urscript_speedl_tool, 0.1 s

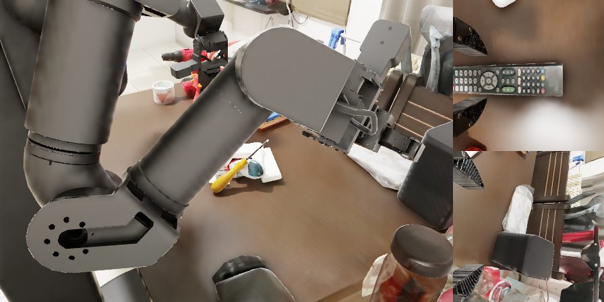R 261 325 512, 56 58 59, 72 3 -70, 105. L -50 549 1011, -1 100 0, -55 -1 84, 65. Camera 598, 0 56 83, 100 1 0

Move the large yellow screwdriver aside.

speedl(in_tool([0.000, 0.000, 0.000, 0.00, 0.00, 0.00]), a=5) # right
rq_move(0) # right
speedl(in_tool([0.080, -0.132, -0.038, -0.01, -0.10, 0.02]), a=5) # left
rq_move(98) # left
